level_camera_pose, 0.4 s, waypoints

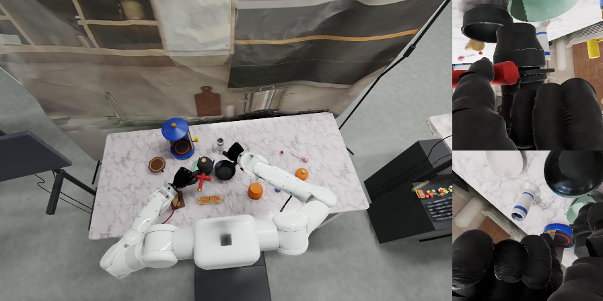R 1 1127 565, -22 97 -6, 37 2 -93, 51, tips -14 -126 206, -17 -181 195, -12 -132 120, 20 -127 119, 24 -145 107. L -189 1214 504, 74 65 15, 18 -41 89, 21, tips -10 141 207, -5 165 191, -15 134 118, 3 130 109, 11 131 104. Camera 1367, -2 88 48, 100 3 0
R500782391478597494537502407051t500500500i500500500m500500500r500500500l500500500 L453804376574565515518459589021t500500500i500500500m500500500r500500500l500500500

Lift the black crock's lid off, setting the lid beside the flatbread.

R480774390461591488543507410049t501499500i501501500 L457803374575565511522459588000
